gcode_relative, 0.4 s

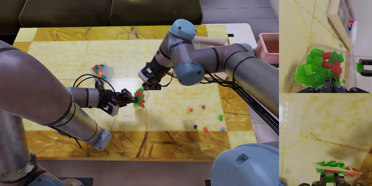R 423 9 155, -9 39 -92, -97 -24 -1, 15. L 384 56 106, 21 -84 -50, 12 -49 87, 4. Camera 1 -1 857, 49 5 -87, 2 -100 -4

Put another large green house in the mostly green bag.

T1 G91 G1 X0.0 Y0.1 Z-0.6 A0.0 B0.0 C0.0 S28.5
T2 G91 G1 X0.0 Y0.0 Z0.0 A0.0 B0.0 C0.0 S0.0
